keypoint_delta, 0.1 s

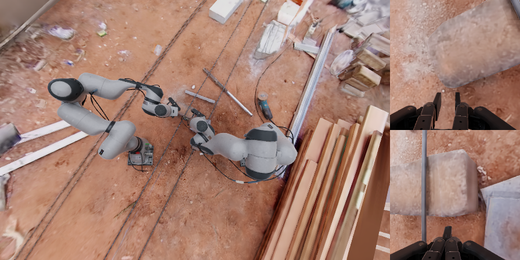R -60 1058 337, -29 88 39, 80 44 -40, 0. L -217 1056 423, -2 93 36, 64 29 -71, 24. Camera 1138, 0 97 23, 100 0 0

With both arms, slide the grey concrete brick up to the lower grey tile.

R501500498500499502500499502 L500500500497498503503501497
